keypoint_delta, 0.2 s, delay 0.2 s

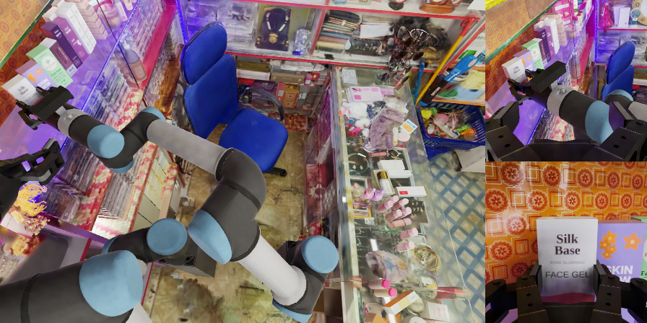R -570 542 472, -86 0 50, 50 0 86, 44. L -369 378 221, -19 43 88, 98 11 16, 85. Camera 1122, 2 89 46, 100 -2 0

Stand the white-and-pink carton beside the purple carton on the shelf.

R491507505508500514491500485 L500500500500499500500500500
